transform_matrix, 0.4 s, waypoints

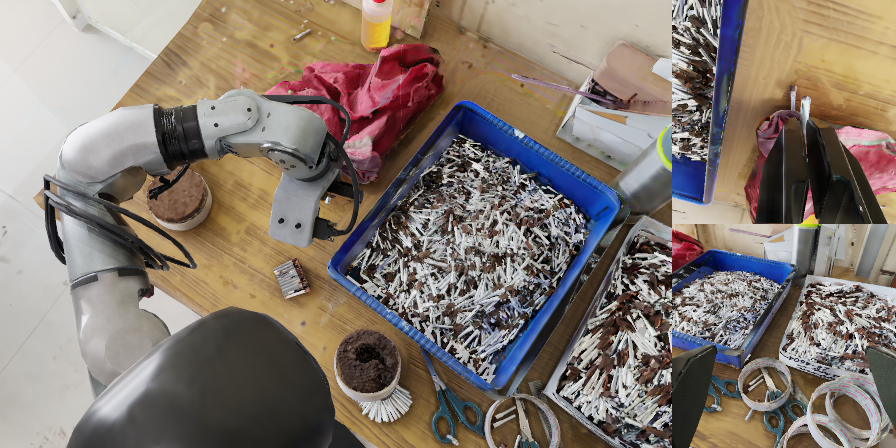R 176 -261 218, 85 45 -26, 46 -89 -1, 82. L 290 174 98, 19 -4 -98, -42 90 -12, 4. Camera 102 -44 756, 23 26 -94, 71 -70 -2
right matrix: 0.235 0.465 0.854 0.176 0.117 -0.885 0.450 -0.261 0.965 -0.006 -0.262 0.218; gripper: 0.082
left matrix: -0.885 -0.423 0.191 0.290 -0.438 0.898 -0.040 0.174 -0.155 -0.120 -0.981 0.098; gripper: 0.004

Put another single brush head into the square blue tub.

right matrix: 0.234 0.465 0.854 0.176 0.118 -0.885 0.450 -0.261 0.965 -0.005 -0.262 0.218
left matrix: -0.908 -0.388 0.158 0.281 -0.385 0.921 0.051 0.073 -0.166 -0.014 -0.986 0.091; gripper: 0.000
